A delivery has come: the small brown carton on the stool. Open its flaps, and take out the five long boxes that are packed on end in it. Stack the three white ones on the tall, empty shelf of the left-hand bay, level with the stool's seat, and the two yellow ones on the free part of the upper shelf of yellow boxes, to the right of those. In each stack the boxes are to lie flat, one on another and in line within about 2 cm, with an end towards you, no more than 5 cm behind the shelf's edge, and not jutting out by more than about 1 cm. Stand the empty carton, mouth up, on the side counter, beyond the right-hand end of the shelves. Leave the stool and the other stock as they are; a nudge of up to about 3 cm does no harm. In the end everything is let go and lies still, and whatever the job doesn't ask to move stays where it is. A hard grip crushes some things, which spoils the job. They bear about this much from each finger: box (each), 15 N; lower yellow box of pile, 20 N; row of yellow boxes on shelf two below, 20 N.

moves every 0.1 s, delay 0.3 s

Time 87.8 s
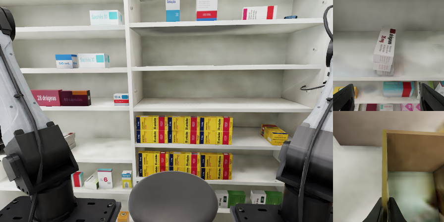C515 R660548431513575565599489493006 L386564404506530595600497495066

R498505510505497502500
R497504509505497503500
R496502507504498503500
R497501505502498502500
R497500503
R498500502
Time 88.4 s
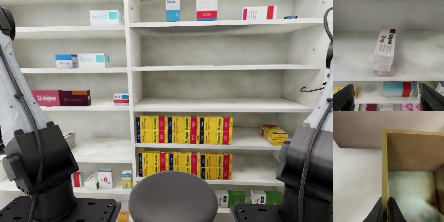C515 R660549433512573567599490493006 L386564404506530595600497495066

hold
hold
hold
hold
hold
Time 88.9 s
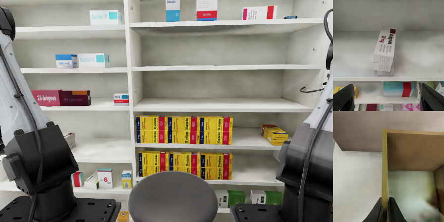C515 R660549434511572569599491494006 L386564404506530595600497495066

hold
R499500499500500500526
R499500499500500500526
R499500499500500500515
hold
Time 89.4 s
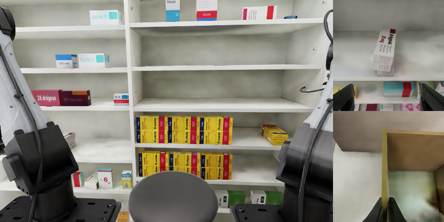C515 R660549434510572569599491494011 L386564404506530595600497495066

hold
hold
R498484496
R498468494501500499500
R496453490
R497437488503499498500
